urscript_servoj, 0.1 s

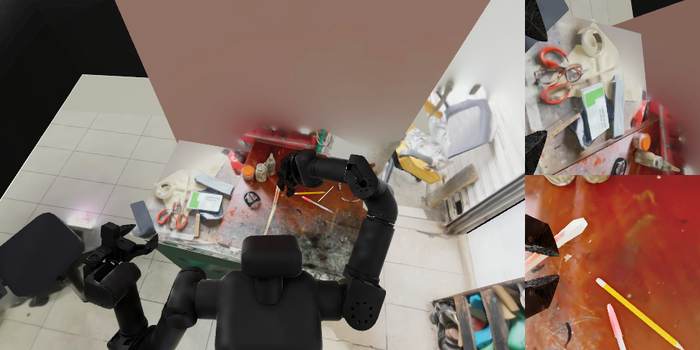R joints -123 -21 134 -93 141 -8 -55, 488 -74 47, 0 7 -100, -75 -66 -4, 24. L joints 23 26 71 -151 -5 75 -94, 273 450 161, 76 -29 -58, -36 -93 -2, 95. Camera -115 3 1165, 53 2 -85, 1 -100 -2
servoj([-2.1524, -0.3580, 2.3420, -1.6176, 2.4611, -0.1468, -0.9614]) # right
rq_move(191) # right
servoj([0.3985, 0.4501, 1.2435, -2.6359, -0.0821, 1.3014, -1.6425]) # left
rq_move(0) # left

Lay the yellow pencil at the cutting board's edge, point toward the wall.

servoj([-2.1908, -0.3993, 2.4262, -1.6143, 2.2737, -0.3520, -0.8992]) # right
rq_move(193) # right
